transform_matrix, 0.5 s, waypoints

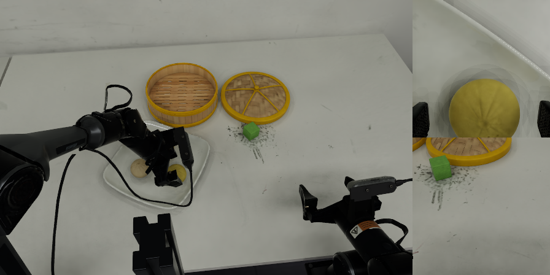R 167 -286 120, 91 8 -41, 9 -100 0, 100. L 286 43 52, 4 -40 -92, -99 -11 1, 75. Camera -114 4 721, 59 -6 -81, -10 -99 0
right matrix: 0.411 0.085 0.908 0.167 0.035 -0.996 0.077 -0.286 0.911 0.000 -0.413 0.120; gripper: 0.100
left matrix: 0.101 -0.994 0.038 0.286 -0.912 -0.108 -0.395 0.043 0.397 0.005 -0.918 0.052; gripper: 0.075

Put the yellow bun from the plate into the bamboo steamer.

right matrix: 0.411 0.085 0.908 0.167 0.036 -0.996 0.077 -0.286 0.911 0.001 -0.412 0.120
left matrix: 0.106 -0.994 0.032 0.285 -0.914 -0.110 -0.391 0.041 0.393 0.013 -0.920 0.030; gripper: 0.077
